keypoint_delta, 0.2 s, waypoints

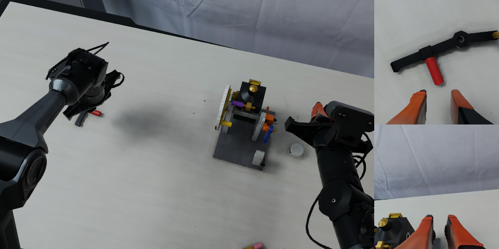R 266 629 325, 10 38 92, 95 22 -20, 14. L -240 820 445, -17 97 16, 68 0 73, 23. Camera 895, 0 91 42, 100 0 0

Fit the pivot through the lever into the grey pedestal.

R500500500504501499495499501 L508495500478496510487497491
